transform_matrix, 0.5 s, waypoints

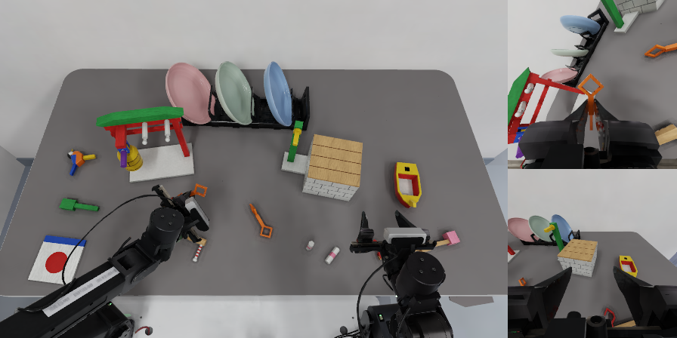R 228 -298 190, 94 3 -34, 3 -100 -1, 73. L 302 144 125, 84 -20 -50, -53 -47 -70, 9. Camera -3 -9 880, 45 -1 -89, 0 -100 1
right matrix: 0.338 0.026 0.941 0.228 -0.001 -1.000 0.028 -0.298 0.941 -0.011 -0.338 0.190; gripper: 0.073
left matrix: 0.095 -0.532 0.841 0.302 -0.860 -0.469 -0.200 0.144 0.501 -0.705 -0.502 0.125; gripper: 0.009

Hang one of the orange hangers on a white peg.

right matrix: 0.339 0.025 0.941 0.228 -0.002 -1.000 0.027 -0.298 0.941 -0.011 -0.339 0.190
left matrix: 0.165 -0.168 0.972 0.340 -0.464 -0.883 -0.074 0.187 0.870 -0.439 -0.224 0.157; gripper: 0.000
